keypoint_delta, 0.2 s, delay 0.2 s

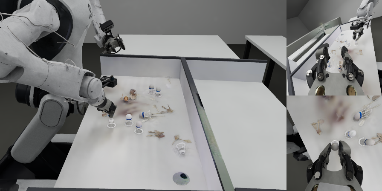R -142 578 909, 25 78 57, 92 0 -40, 24. L -128 390 1237, 43 -6 -90, -83 36 -43, 39. Camera 653, 0 48 88, 100 0 0

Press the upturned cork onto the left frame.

R497510493520500489477500509 L500500500497502498504499502
